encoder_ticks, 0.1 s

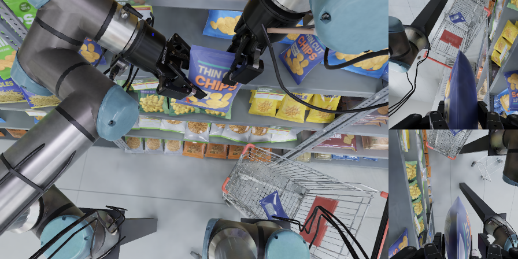R joints 85 -102 74 -54 -72 -92, 343 -91 395, -11 32 -94, -99 6 14, 56. L joints 54 -105 108 -120 -135 41, 338 -39 333, -16 -76 -63, 98 -5 -18, 48. Camera 75 -41 840, 31 2 -95, 6 -100 0
3013,891,2890,1434,1228,1002,56,2664,858,3273,682,509,2512,48

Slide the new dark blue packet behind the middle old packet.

2857,860,2935,1528,1376,821,56,2664,859,3273,682,509,2512,8
